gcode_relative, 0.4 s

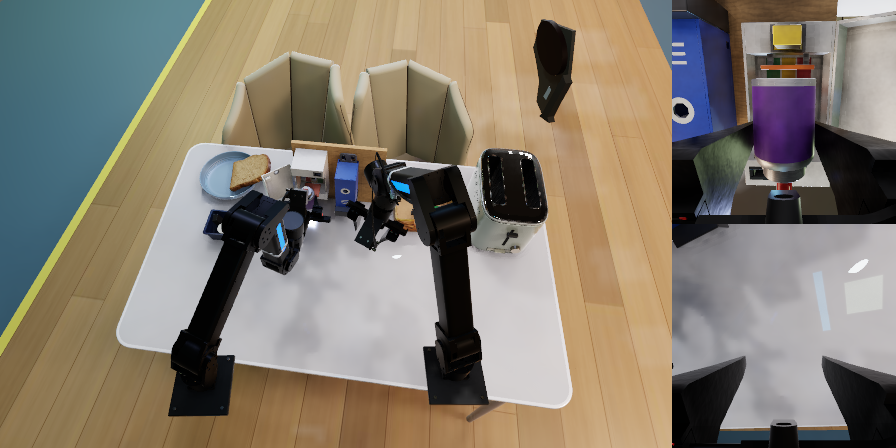R 366 -120 165, -3 23 -97, -50 -85 -18, 69. L 506 50 157, 96 -23 -16, 23 97 1, 47. Camera -191 -28 1101, 54 0 -84, -4 -100 -3

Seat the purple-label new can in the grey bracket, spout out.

T1 G91 G1 X0.0 Y0.0 Z-0.2 A0.0 B0.0 C0.0 S69.9
T2 G91 G1 X10.3 Y-3.0 Z0.4 A-0.1 B-0.2 C0.9 S2.5
